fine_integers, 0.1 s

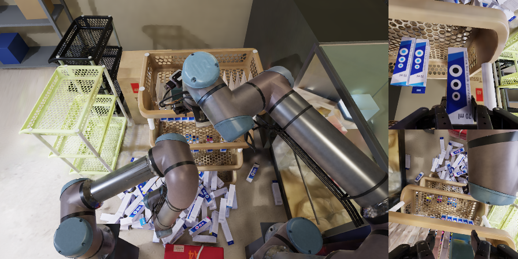R 356 -24 448, 40 4 -92, -19 98 -4, 63. L 486 117 -89, 93 12 -33, -14 99 -2, 41. Camera -114 -22 1028, 56 0 -83, -1 -100 -1
35624,-2410,44846,-2762,27133,-13,6301,48568,11668,-8947,-1487,19047,738,4085

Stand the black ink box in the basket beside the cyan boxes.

35633,-2411,44835,-2760,27135,-16,6290,49014,11685,-9328,-1485,19045,748,87
